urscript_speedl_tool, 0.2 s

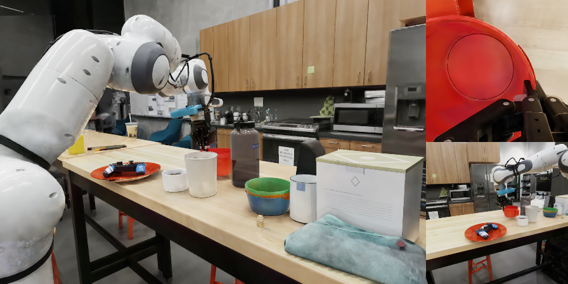R -37 201 1045, 8 99 -12, -72 14 68, 3. Camera 282, -1 15 99, 100 4 0

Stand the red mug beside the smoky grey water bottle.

speedl(in_tool([0.000, 0.003, 0.027, 0.00, 0.00, 0.00]), a=5)
rq_move(255)
